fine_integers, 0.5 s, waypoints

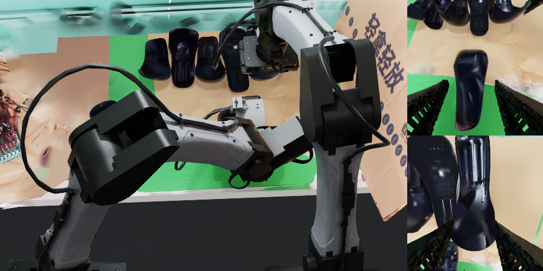R 450 -136 54, 25 1 -97, 8 -100 1, 68. L 293 -85 28, 70 10 -71, 12 -99 -2, 81. Camera -237 -23 931, 51 1 -86, 3 -100 0
45003,-13617,5436,-31112,-1292,-3953,6800,29277,-8539,2761,-28426,-1558,-11644,8135

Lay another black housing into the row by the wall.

44199,-13649,4458,-31152,-1176,-3333,5054,29571,-8064,1754,-28604,-1482,-11328,8148
